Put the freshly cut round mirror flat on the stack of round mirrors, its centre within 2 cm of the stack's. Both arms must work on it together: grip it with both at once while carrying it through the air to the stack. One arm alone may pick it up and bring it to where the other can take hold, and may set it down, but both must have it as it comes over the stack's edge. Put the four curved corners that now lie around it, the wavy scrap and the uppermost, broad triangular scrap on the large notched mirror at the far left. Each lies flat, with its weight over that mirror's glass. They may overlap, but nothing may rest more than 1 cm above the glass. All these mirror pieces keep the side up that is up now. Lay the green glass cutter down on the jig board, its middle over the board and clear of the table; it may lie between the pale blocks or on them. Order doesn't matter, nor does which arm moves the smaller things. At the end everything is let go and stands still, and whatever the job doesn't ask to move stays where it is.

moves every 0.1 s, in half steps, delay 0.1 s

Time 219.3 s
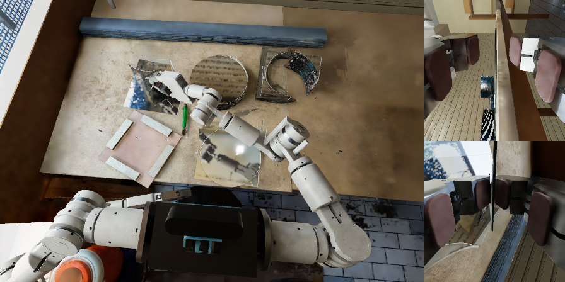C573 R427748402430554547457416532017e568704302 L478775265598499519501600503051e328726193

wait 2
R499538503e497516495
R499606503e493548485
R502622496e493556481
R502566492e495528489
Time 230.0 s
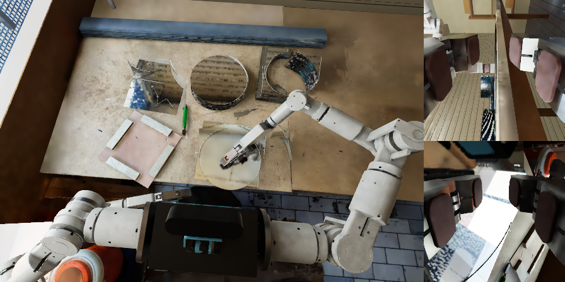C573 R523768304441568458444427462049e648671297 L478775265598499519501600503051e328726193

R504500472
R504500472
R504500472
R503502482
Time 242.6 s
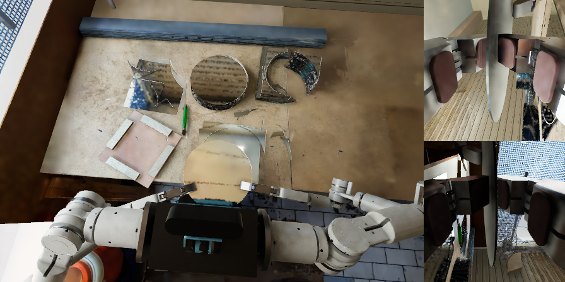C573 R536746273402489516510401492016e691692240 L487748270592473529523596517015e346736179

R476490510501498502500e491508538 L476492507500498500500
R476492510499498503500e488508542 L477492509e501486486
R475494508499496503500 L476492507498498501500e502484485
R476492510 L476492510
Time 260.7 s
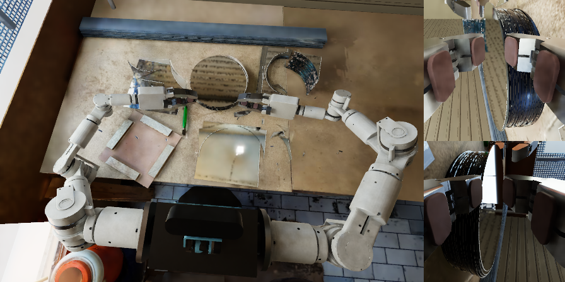C573 R539754382406520527481402508036e657676292 L482754385596523518477597499035e347737289

R498490482 L499488479
R496486474 L499486475
R500484477 L498488478
R501490486 L498492485
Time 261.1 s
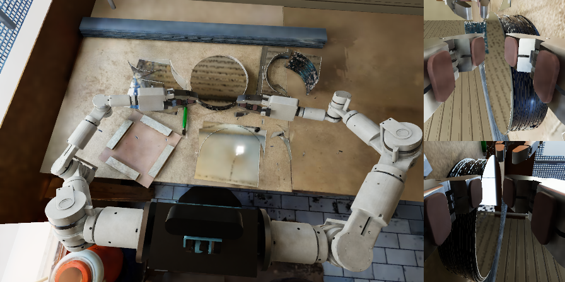C573 R538752378406520526482402509036e659673290 L483752381596523517477597499035e345736287

R512452481500500500516 L486454481500500500516
R522412470500500500516 L473414472500500500516
R516440483 L482442485
R503482498 L495486499
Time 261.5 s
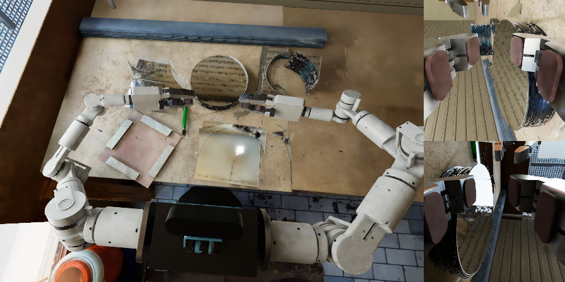C573 R540740373406520526482402508052e663665285 L479741377596522518478597499051e340733285

hold
hold
hold
hold
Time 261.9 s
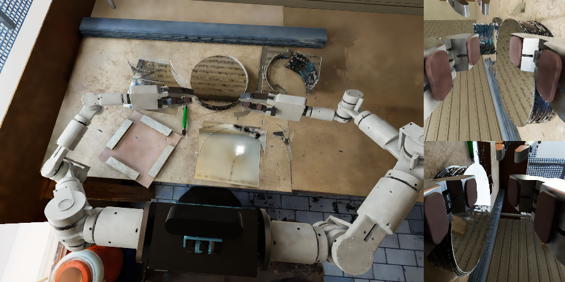C573 R541739373406520526482402508051e663663284 L479739377596522518478597500050e339732285

hold
R514502501500500496500e500488496
R553502505496502486500e503460482
R605498511492506475500e505426462
R656488517489514467500e508402441
R697474520487522463500e508394420
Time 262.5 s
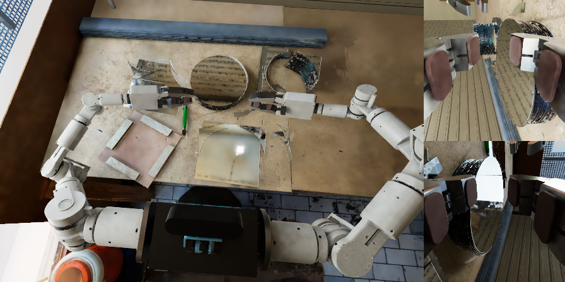C573 R557741374410534528469406515051e664653278 L479739377596522518478597500050e339732285

R726456517487530463500e508396406
R734442511489534467500e506408398
R716434501492536475500e503428402
R675442494494532483500e501448417
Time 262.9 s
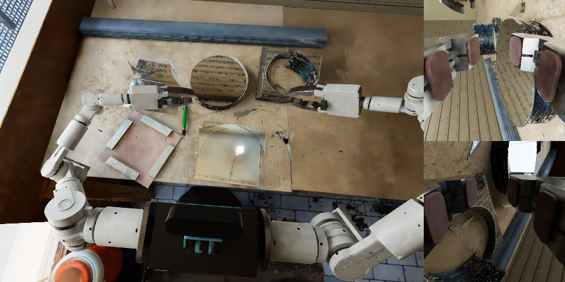C573 R605732377431559542453419535051e665633259 L479740377596522518478597500050e339732285

R605460492498518489500e500472451
R538484498500506496500e500490481
R507496500
hold
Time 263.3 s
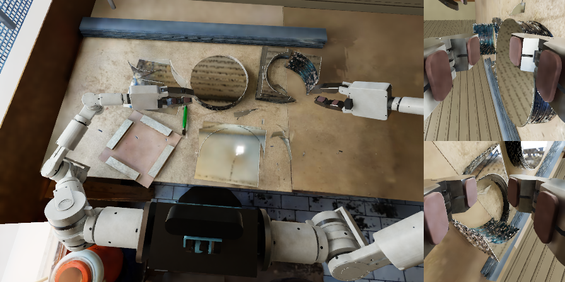C573 R625726375440564548452423543051e666626249 L479740377596522518478597500050e339732285

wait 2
L507498493500504500500e503498505
L529490471503512505500e511486522
L553482444508522509500e519472542
L568476419513534513500e530454561
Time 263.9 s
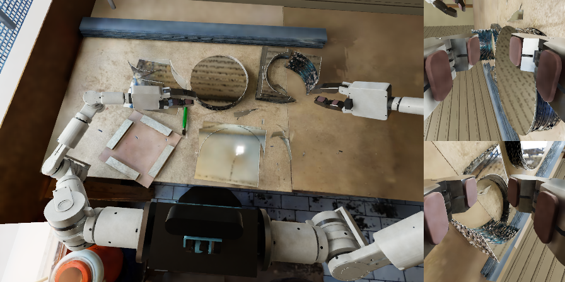C573 R625726375440564548452423543051e666627249 L483739373596525512475597502050e341729289

L568482400515542521500e540436576
L557488390518546529500e547416581
L535498389521546534500e551398579
L507508397522546540500e553382571
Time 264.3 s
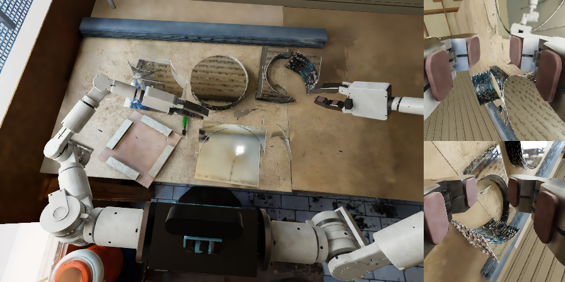C573 R625726375440564548452423543051e666627249 L496737349590542485462589524050e350714304

L476516411524544546500e559370562
L449516433523538549500e557364547
L426512459521532550500e555362529
L412504479520526549500e553368517
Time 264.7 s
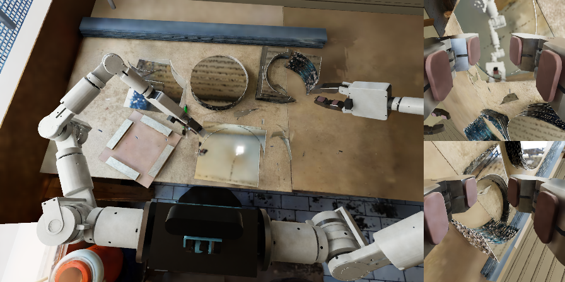C573 R625726375440564548452423543051e666627249 L488741330561573469446567551050e361688315

L410494494518518545500e544384503
L417488502517512539500e537404496
L436486506513506529500e525428492
L463488504508502516500e515458493
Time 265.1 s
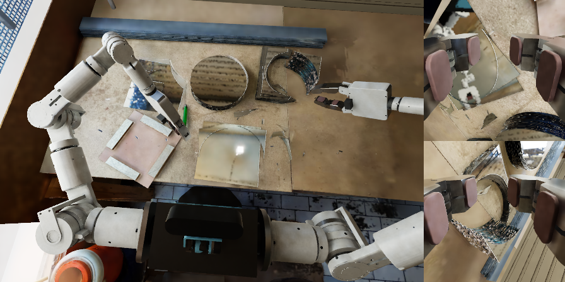C573 R625726375440564548452423543051e666627249 L470741329531591474436540565050e370666317

L487494501e505484497
L498500501
hold
hold
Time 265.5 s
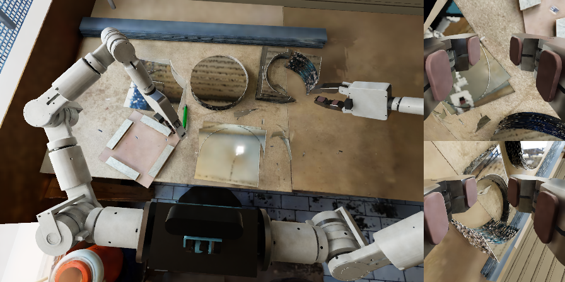C573 R625726375440564548452423543051e666627249 L466740329526593476435536567050e371661316

hold
L509506504496500498500
L519512505494502494500
L524516504493500493500
L523516503493500493500
L521518504494500494500
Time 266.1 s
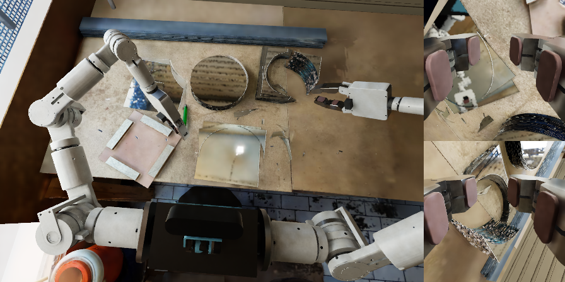C573 R625726375440564548452423543051e666627249 L470742330530591472436541566050e373664317

L522518505494500494500
L521514504494500494500
L521514504494500494500
L522516505493500493500
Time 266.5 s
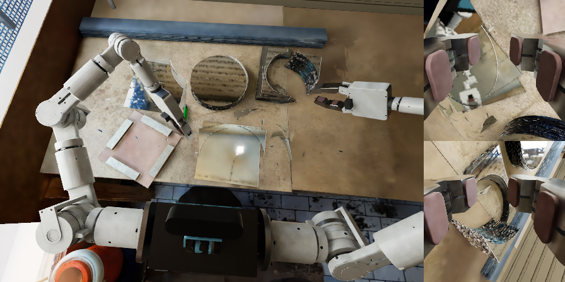C573 R625726375440564548452423543051e666627249 L475745331534589468438546564050e375669319

L521516504491500494500
L521516504492500495500
L524518504494500494500
L524516504493500493500
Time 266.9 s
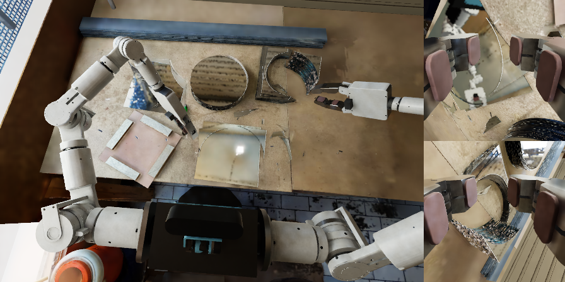C573 R625726375440564548452423543051e666627249 L479748332538585463441553561050e378673321

L521514504494500494500
L521516504494500494500
L522516505494500494500
L524516504494500494500
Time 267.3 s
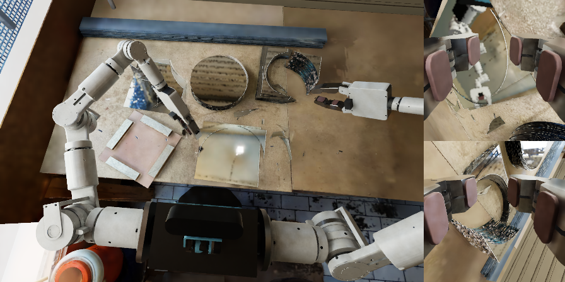C573 R625726375440564548452423543051e666627249 L484752333542581460444558559050e381678322

L523516503493500493500
L521516504493500493500
L522516505494500494500
L521516504494500494500
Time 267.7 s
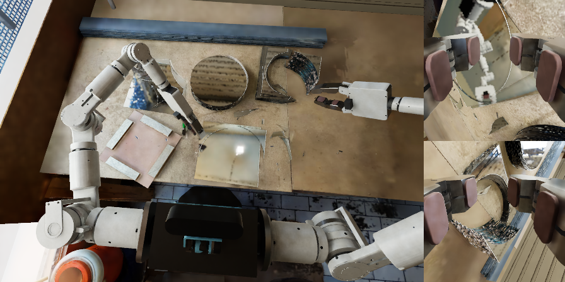C573 R625726375440564548452423543051e666627249 L489755334546577456447564556050e384683323

L523516503494500494500
L524516504494500494500
L523516503491500494500
L523516503491500494500
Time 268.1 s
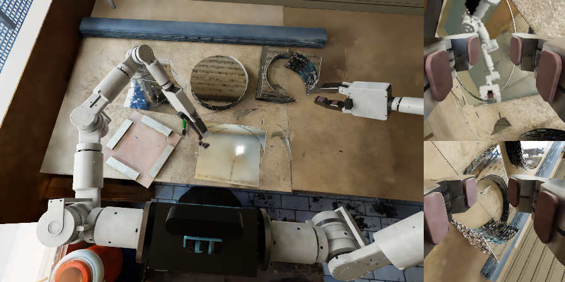C573 R625726375440564548452423543051e666627249 L494758335550573453450569553050e390688323

L524518504494500494500
L524518504494500494500
L521516504494500494500
L513520502
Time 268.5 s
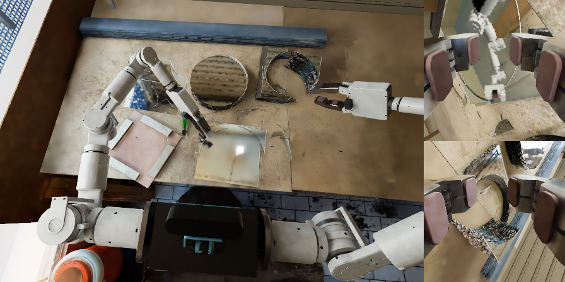C573 R625726375440564548452423543051e666627249 L499761337553568449454574550050e396693324

L503526501
L500526500
L500524500
L499512487
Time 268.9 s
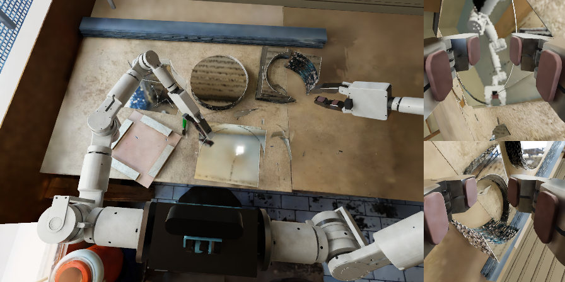C573 R625726375440564548452423543051e666627249 L500766336554566448455575549049e398696323

L496502474
L493500476
L497500476
L500500474
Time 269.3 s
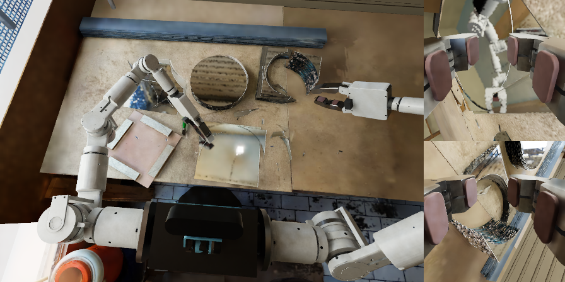C573 R625726375440564548452423543051e666627249 L499767332554567448455575549050e392697323

L499500472
L501500471
L502500473
L501500478
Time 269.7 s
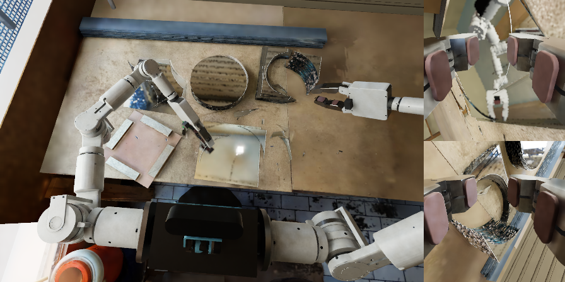C573 R625726375440564548452423543051e666627249 L500767326554567448455575549050e386698322

L501500478
L500502474
L502500473
L502500473
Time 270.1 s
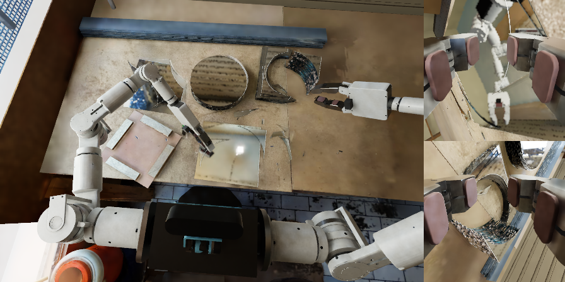C573 R625726375440564548452423543051e666627249 L500767321554567448455575549050e382698322

L501500471
L502500476
L502500476
L502500473
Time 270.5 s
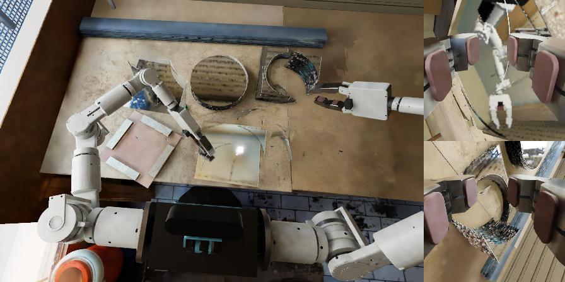C573 R625726375440564548452423543051e666627249 L501767315554567448455575549050e378699321

L502500473
L502500473
L501500471
L502502476
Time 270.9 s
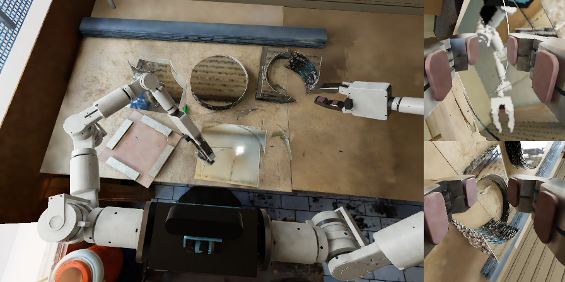C573 R625726375440564548452423543051e666627249 L501767309554567448455575549050e375700320

L495502477
L490500476
L488500477
L487500475
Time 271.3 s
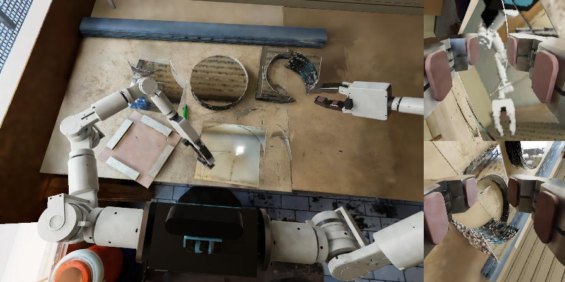C573 R625726375440564548452423543051e666627249 L500767304554567448455575549050e372700319

L487500475
L491500482
L488502484
L484502482
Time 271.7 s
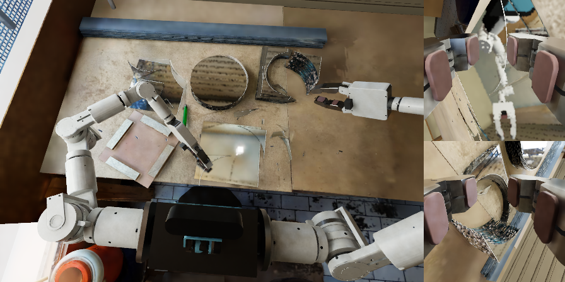C573 R625726375440564548452423543051e666627249 L498767300554567448455575549050e367701317

L483500480
L482500478
L480502479
L482502483
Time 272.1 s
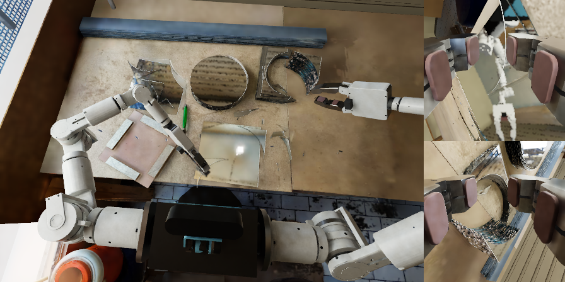C573 R625726375440564548452423543051e666627249 L494767295554567448455575549050e363702315

L484500482
L483500480
L480500479
L480500479
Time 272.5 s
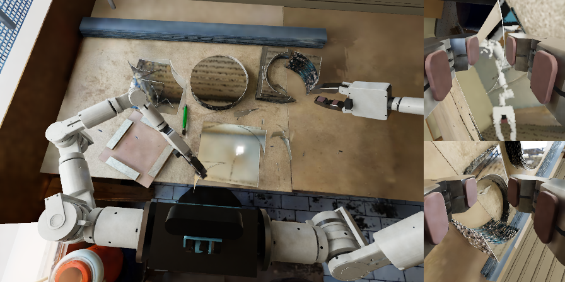C573 R625726375440564548452423543051e666627249 L490767291554567448455575549050e358702313

L483502480
L484502482
L484500482
L483500480
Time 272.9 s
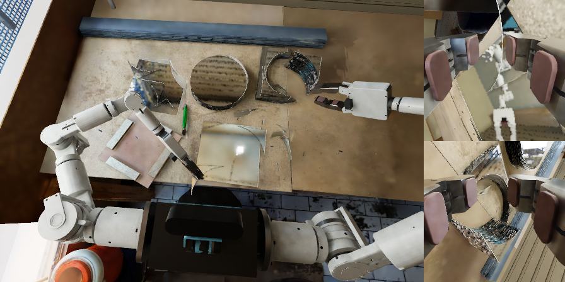C573 R625726375440564548452423543051e666627249 L487767287554567448455575549050e354703310

L482500478
L480500479
L481502481
L484502482
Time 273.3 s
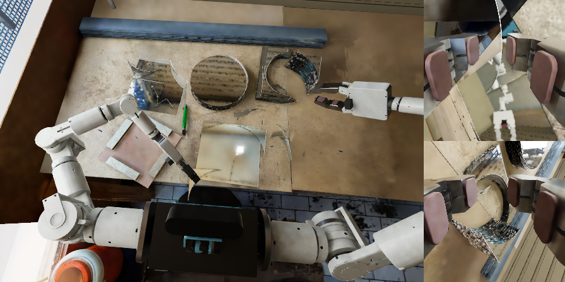C573 R625726375440564548452423543051e666627249 L483767282554567448455575549050e349703307

L484500482
L483500480
L483500480
L491494489
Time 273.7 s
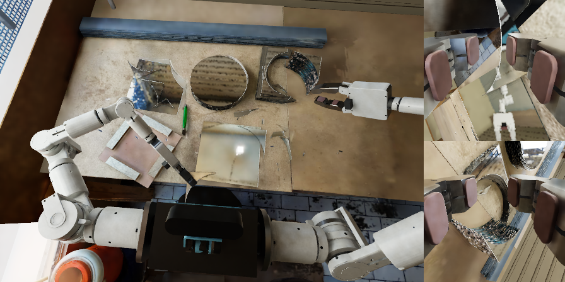C573 R625726375440564548452423543051e666627249 L479767278554567448455575549050e345704305

L497486499
L499476503e503502501
L498468504e503502501
L463454509510506508500
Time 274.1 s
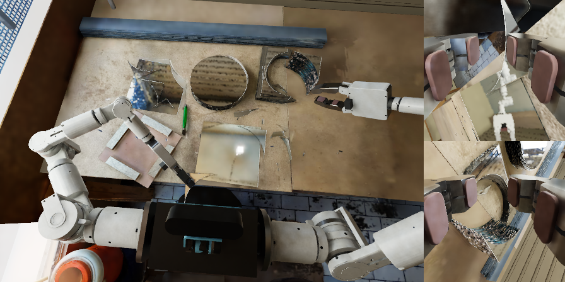C573 R625726375440564548452423543051e666627249 L477764277553567448454574549050e344702304

L428444516519512516500
L422438522524514516500
L422440522523516519500
L421440520523516519500
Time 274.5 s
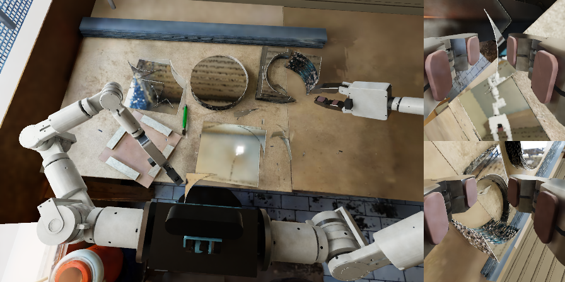C573 R625726375440564548452423543051e666627249 L462753280540579453451562562050e345690306

L422440522522514517500
L457466514513508511500
L494490506
hold
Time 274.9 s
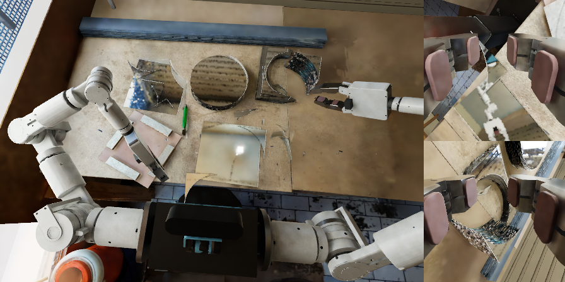C573 R625726375440564548452423543051e666627249 L450743283528587460452549573050e347678307

Le500510500
Le500510500
hold
hold
